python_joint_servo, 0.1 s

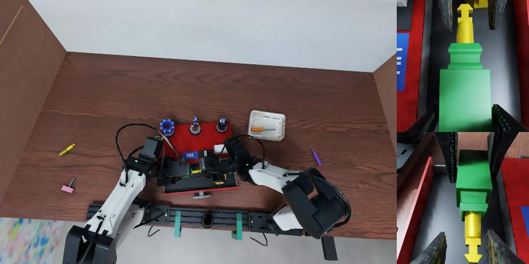R joints 39 91 30 11 -52 -46, 164 48 86, -17 86 -48, 98 21 3, 31. L joints -14 58 28 -45 32 64, 155 127 85, 10 -55 -83, -98 -18 0, 30. Camera -15 52 931, 38 1 -92, 7 -100 1
right.servo_j([0.673, 1.592, 0.524, 0.196, -0.906, -0.794])
right.gripper.move(0.031)
left.servo_j([-0.249, 1.011, 0.486, -0.787, 0.558, 1.108])
left.gripper.move(0.030)

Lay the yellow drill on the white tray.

right.servo_j([0.698, 1.609, 0.534, 0.241, -0.869, -0.724])
right.gripper.move(0.030)
left.gripper.move(0.000)
